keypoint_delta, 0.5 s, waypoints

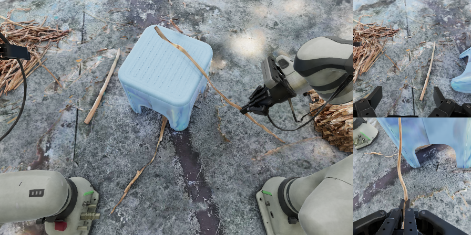R 236 712 285, -64 75 -18, 18 38 91, 5. L -436 481 347, 0 88 48, 100 0 0, 88. Camera 877, 0 94 34, 100 0 0

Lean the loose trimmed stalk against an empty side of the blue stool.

R499505499500501505498498497
